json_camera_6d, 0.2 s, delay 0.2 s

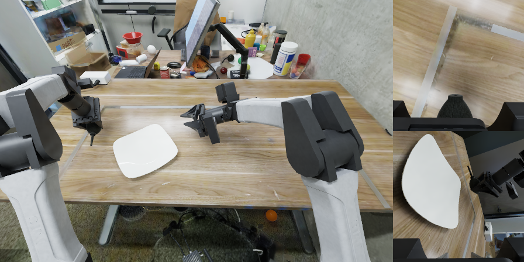R -44 -44 660, -94 23 24, -32 -84 -44, 33. L -402 -12 693, -10 30 95, 96 -21 17, 43. Camera 542, -1 -69 -73
{"right": {"position": [-0.044, -0.044, 0.660], "rotation": [-0.099, 0.493, -0.864, -0.318, -0.839, -0.442], "gripper": 0.033}, "left": {"position": [-0.402, -0.012, 0.693], "rotation": [-0.250, -0.932, 0.264, 0.963, -0.209, 0.172], "gripper": 0.043}}

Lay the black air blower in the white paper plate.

{"right": {"position": [-0.044, -0.044, 0.660], "rotation": [-0.099, 0.493, -0.865, -0.318, -0.839, -0.442], "gripper": 0.033}, "left": {"position": [-0.404, -0.025, 0.685], "rotation": [-0.243, -0.943, 0.227, 0.963, -0.207, 0.172], "gripper": 0.039}}
